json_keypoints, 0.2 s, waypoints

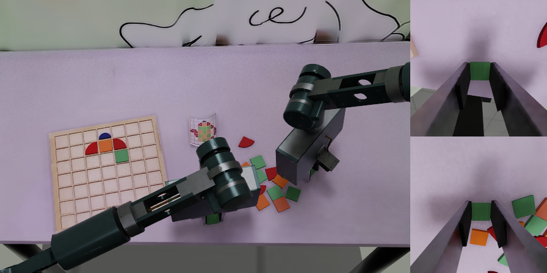R 462 -190 14, -11 -13 -99, -74 67 0, 24. L 376 3 14, 0 -1 -100, 15 -99 1, 24. Camera 61 30 953, 46 -2 -89, -4 -100 0
{"right": {"points": [475.2, -174.7, 132.7, 478.0, -204.9, 14.5, 445.4, -175.3, 14.4]}, "left": {"points": [375.9, 4.1, 133.9, 379.7, -18.4, 14.0, 372.9, 24.9, 13.7]}}

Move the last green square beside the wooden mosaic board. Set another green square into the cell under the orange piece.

{"right": {"points": [475.5, -174.2, 139.1, 475.7, -201.7, 20.8, 448.6, -177.0, 20.7]}, "left": {"points": [376.2, 5.1, 139.1, 379.5, -13.7, 19.1, 373.7, 22.9, 19.0]}}
